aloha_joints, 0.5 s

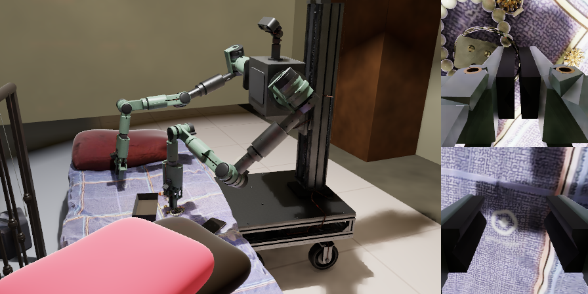R joints 165 -98 -61 -17 -20 77 -2, 776 -133 79, 18 4 -98, 26 -97 0, 42. L joints 43 93 -46 -78 -37 101 -108, 544 146 38, 3 -5 -100, 68 -73 5, 3. Torso joints 293. Base. Camera 667 1674 858, -20 -92 -34, -98 22 0
[0.744, 1.631, -0.798, -1.365, -0.641, 1.766, -1.881, 0.04, 2.885, -1.711, -1.060, -0.302, -0.343, 1.349, -0.029, 0.56, 0.293, 0.000, 0.000, 0.000]

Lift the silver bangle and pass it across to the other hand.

[0.753, 1.623, -0.798, -1.403, -0.639, 1.790, -1.895, 0.00, 2.885, -1.711, -1.060, -0.302, -0.343, 1.349, -0.029, 0.55, 0.293, 0.000, 0.000, 0.000]
